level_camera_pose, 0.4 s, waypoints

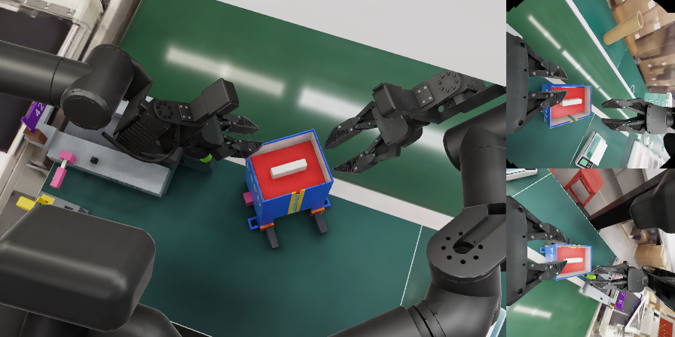R 146 929 361, -67 71 -20, -29 -1 96, 42. L -1 954 402, 67 71 21, 30 1 -96, 29. Camera 1200, 0 94 34, 100 0 0
R537732340433571480471499596042 L500739351567571521530501404029

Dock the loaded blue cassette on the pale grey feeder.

R538731340432571480471499596042 L501739350567571521530500404029
